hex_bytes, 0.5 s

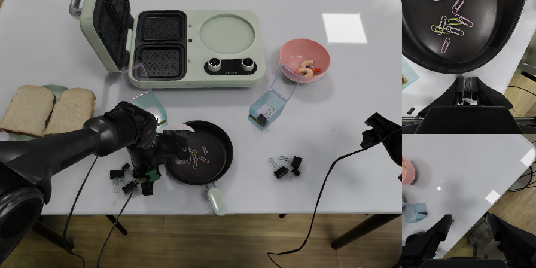R 347 537 232, 7 97 21, 63 12 -77, 70. L -114 667 261, -1 100 0, 13 1 -99, 12. Camera 680, 0 88 47, 100 0 0

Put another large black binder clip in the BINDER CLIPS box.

8008008007F77FF7FD2C887C7D44539709656A3FFF
